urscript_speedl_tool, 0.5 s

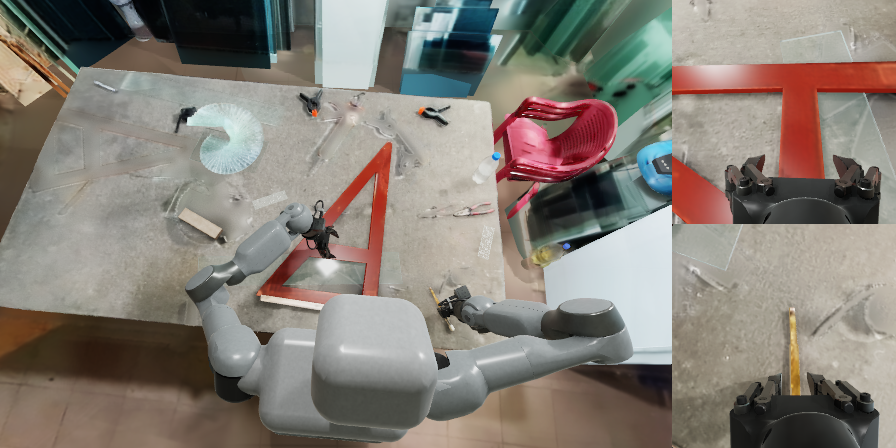R 429 1379 202, -8 98 18, 92 0 39, 33. L 24 1342 431, 50 87 -6, -13 1 -99, 85. Camera 1404, 2 93 37, 100 -2 0

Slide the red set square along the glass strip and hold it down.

speedl(in_tool([0.031, 0.001, -0.032, -0.02, -0.07, 0.06]), a=5) # right
rq_move(159) # right
speedl(in_tool([0.001, 0.002, 0.057, 0.00, 0.01, -0.01]), a=5) # left
rq_move(30) # left
